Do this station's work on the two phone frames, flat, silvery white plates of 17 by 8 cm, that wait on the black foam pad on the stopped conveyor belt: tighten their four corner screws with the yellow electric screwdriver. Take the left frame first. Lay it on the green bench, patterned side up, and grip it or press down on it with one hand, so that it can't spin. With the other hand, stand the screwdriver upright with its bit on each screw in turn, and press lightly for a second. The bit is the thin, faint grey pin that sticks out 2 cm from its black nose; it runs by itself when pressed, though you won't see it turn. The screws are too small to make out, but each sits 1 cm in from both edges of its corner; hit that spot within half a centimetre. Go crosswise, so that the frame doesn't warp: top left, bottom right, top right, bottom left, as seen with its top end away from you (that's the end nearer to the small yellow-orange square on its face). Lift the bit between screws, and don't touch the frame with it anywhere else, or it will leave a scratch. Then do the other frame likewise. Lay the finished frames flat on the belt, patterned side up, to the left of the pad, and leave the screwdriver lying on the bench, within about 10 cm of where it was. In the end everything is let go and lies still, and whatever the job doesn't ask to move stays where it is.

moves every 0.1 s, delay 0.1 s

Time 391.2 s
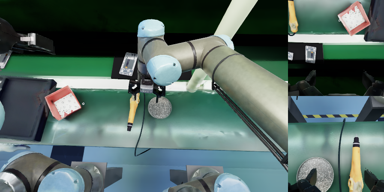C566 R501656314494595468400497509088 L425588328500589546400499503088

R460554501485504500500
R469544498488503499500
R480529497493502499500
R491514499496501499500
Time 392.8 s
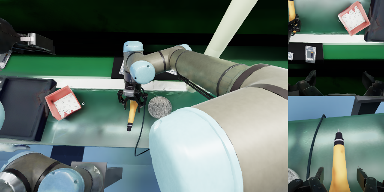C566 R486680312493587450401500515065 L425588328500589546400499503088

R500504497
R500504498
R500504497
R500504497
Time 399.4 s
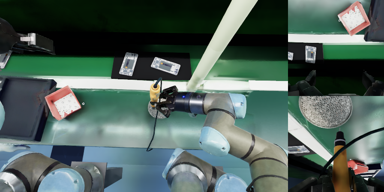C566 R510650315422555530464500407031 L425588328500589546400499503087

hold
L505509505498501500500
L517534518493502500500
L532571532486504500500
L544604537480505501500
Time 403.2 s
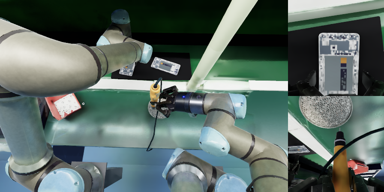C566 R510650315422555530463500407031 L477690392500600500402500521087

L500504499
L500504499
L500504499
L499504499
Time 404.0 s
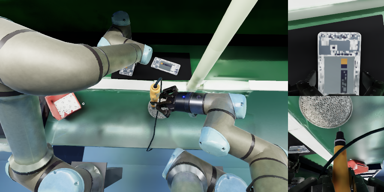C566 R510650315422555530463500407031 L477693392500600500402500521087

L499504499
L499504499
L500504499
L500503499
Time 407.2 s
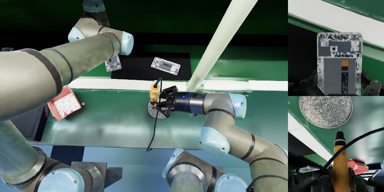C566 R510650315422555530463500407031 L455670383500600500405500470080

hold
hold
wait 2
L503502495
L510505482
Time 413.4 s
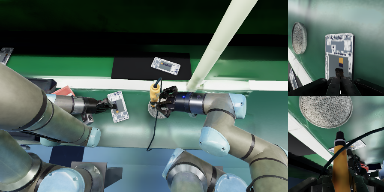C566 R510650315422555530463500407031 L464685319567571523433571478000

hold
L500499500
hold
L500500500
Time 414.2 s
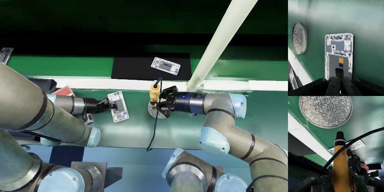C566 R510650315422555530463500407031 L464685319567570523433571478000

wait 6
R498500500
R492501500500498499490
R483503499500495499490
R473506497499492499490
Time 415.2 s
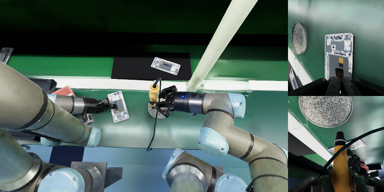C566 R508651315422556529465500406031 L464685319567570523433571478000

R466507495499491499490
R459508493500490499490
R455508490500490499490
R454509487500490500490
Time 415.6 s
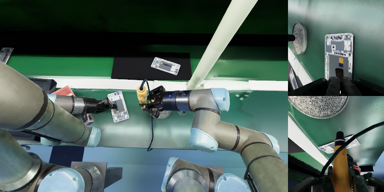C566 R496653313420557520475500403031 L464685319567570523433571478000

R455508484500491500490
R460508483500492500490
R468506485500494500490
R480504490500496500490
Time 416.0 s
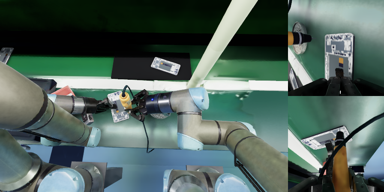C566 R480656307419557511486500401031 L464685319567570523433571478000

R491502495
R498500499
hold
hold
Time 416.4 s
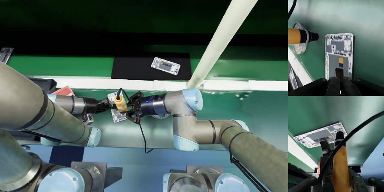C566 R477657306418557509489500401031 L464685319567570523433571478000

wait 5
R499501500
R499502500
R499503501
R499503501
R498503501
R498502500
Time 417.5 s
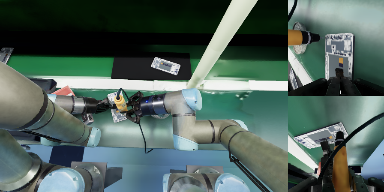C566 R476658306418557510489500401031 L464685319567570523433571478000

R499502501
R499502501
R499502501
R499502500
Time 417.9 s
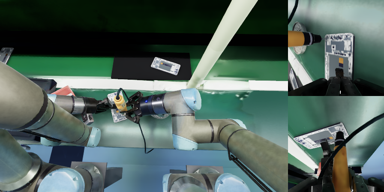C566 R476658307418557509489500401031 L464685319567570523433571478000

hold
R500502499
R500502499
R500502499
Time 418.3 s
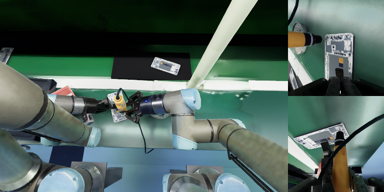C566 R476659307418557510489500401031 L464685319567570523433571478000

R500502499
R500502499
R500503499
R500503500
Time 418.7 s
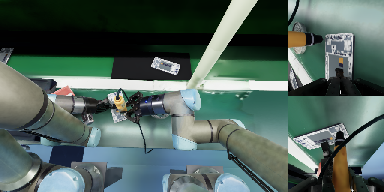C566 R476659307418557510489501401031 L464685319567570523433571478000

R500500500
hold
R500499500
hold
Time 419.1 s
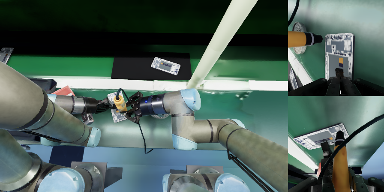C566 R476659307418557510489500401031 L464685319567570523433571478000

R499500500
R500501500
hold
hold
hold
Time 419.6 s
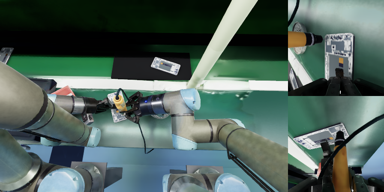C566 R476659307418557509489500401031 L464685319567570523433571478000

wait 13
R500492499
R500483499
R492471517
R485467535
R479464547
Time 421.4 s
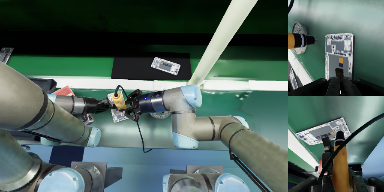C566 R474653310418557509489500401031 L464685319567570523433571478000

R479465545
R479465545
R479465546
R487477529
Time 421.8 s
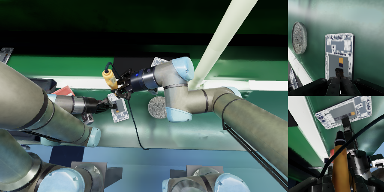C566 R467640326418557509489500401031 L464685319567570523433571478000

R494489513
hold
hold
hold
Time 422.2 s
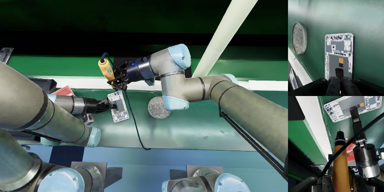C566 R465636332418557509489500401031 L464685319567570523433571478000

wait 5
R496505502501499501490
R485519507501495501490
R472538512500491501490
R464552513499488500490
R465555509499489500490
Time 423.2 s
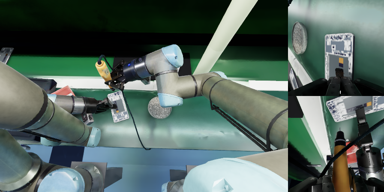C566 R459644335417556504496501400031 L464685319567570523433571478000

R475542504500492500490
R487521501500497500490
R497506500
hold
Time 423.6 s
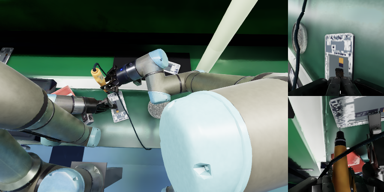C566 R450657336417556497504500400031 L464685319567570523433571478000

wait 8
R500501500
R500502499
R499502499
R499502499
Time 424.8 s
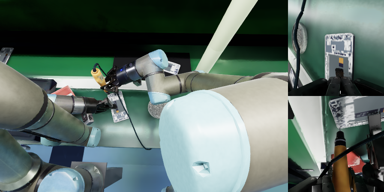C566 R451658336417556497504500400031 L464685319567570523433571478000

R499502499
R500502499
R500502499
hold
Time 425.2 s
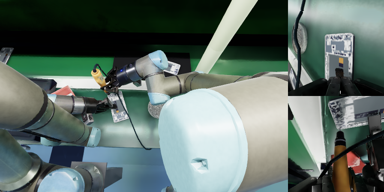C566 R450658336417556497504500400031 L464685319567570523433571478000

R499501500
R499501500
R499502500
R500502500
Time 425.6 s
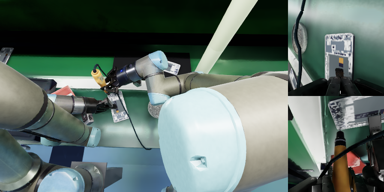C566 R450659336417556497504500400031 L464685319567570523433571478000

R500500500
hold
R500499499
hold
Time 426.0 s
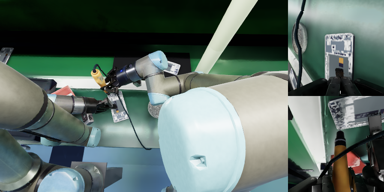C566 R450659336417556497504500400031 L464685319567570523433571478000

R500500500
R500501500
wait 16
R500491500
R500482500
R517471501
R534467502
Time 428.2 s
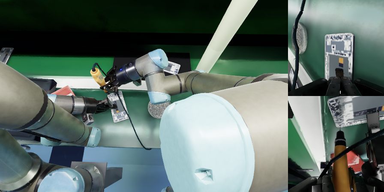C566 R451656336418556496504500400031 L464685319567570523433571478000

R541463489
R533463475
R523464461
R520465458
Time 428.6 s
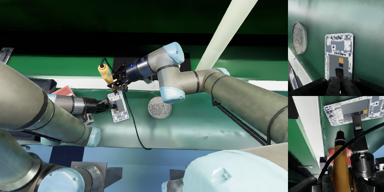C566 R463643330418556497504500400031 L464685319567570523433571478000

R517466455
R518466455
R511478472
R505490488
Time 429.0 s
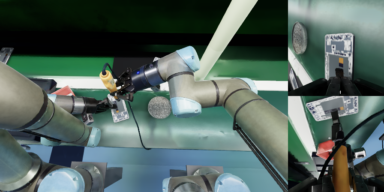C566 R470631315417556497504500400031 L464685319567570523433571478000

hold
hold
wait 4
R498503500
R495513499
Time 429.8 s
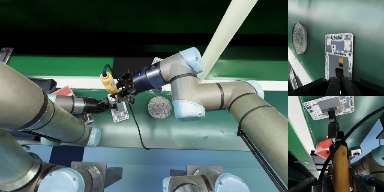C566 R470630314417556497504500400031 L464685319567570523433571478000

R491526495
R488538490
R487544485
R486546481
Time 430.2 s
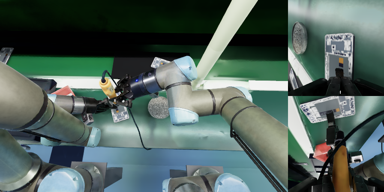C566 R467639312417556497504501400031 L464685319567570523433571478000

R487544477499500501490
R489538476
R492529478
R495517485
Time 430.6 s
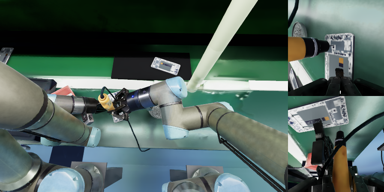C566 R463654304417555497504500400031 L464685319567570523433571478000

R497508492
R499503498
hold
hold
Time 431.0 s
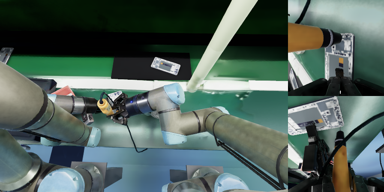C566 R462657301417555497504500400031 L464685319567570523433571478000

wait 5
R500501500
R500502500
R500503500
R500503500
R500503500
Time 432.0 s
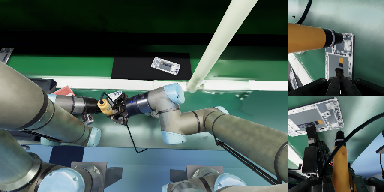C566 R462658301417555497504500400031 L464685319567570523433571478000

hold
hold
R500501499
hold
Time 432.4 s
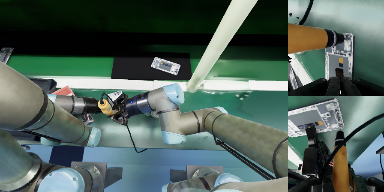C566 R462658302417555497504500400031 L464685319567570523433571478000

R500502499
hold
R500502500
hold
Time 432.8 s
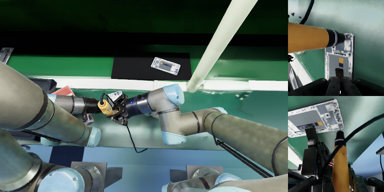C566 R462659301417555497504500400031 L464685319567570523433571478000

R500502500
R500500500
hold
hold
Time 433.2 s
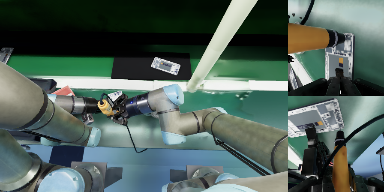C566 R462659301417555497504500400031 L464685319567570523433571478000

hold
R500501500
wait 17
R500492500
R500483500
R509476506
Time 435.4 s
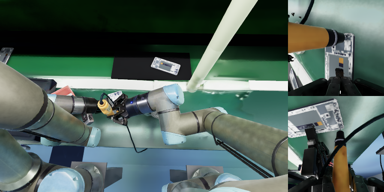C566 R462658301417555497504500400031 L464685319567570523433571478000

R519477512
R526477518
R526477518
R516484512
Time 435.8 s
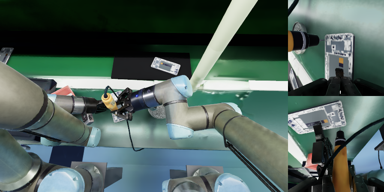C566 R468650305417556496504499400031 L464685319567570523433571478000

R507492505
hold
hold
hold
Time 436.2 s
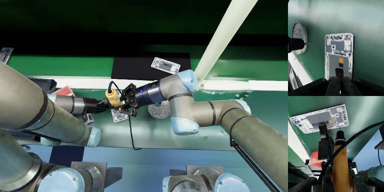C566 R471647307417555497504500400031 L464685319567570523433571478000

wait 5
R499501505
R497503519500502500490
R494506537500504500490
R492510552500507500490
R490514560500508500490
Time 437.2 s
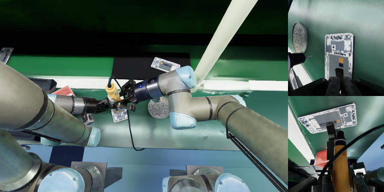C566 R470648316417555499501500400031 L464685319567570523433571478000

R489519561500508500490
R488520555500507501490
R490520543500506501490
R493514528500504501490
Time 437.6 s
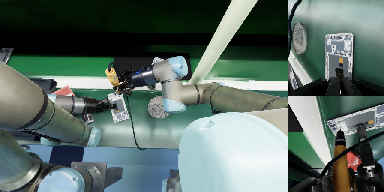C566 R466655336417555508491500400031 L464685319567570523433571478000

R497507513
R499501504
hold
hold
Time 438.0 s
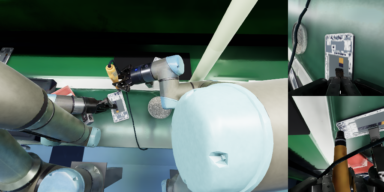C566 R465657341416554510489500401031 L464685319567570523433571478000

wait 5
R500501501
R500502501
R500503501
R500503501
R500503501
R500502501
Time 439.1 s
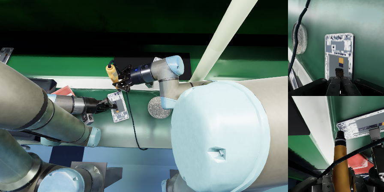C566 R465658341416554510489500401031 L464685319567570523433571478000

R500502500
hold
R500502500
R500502501
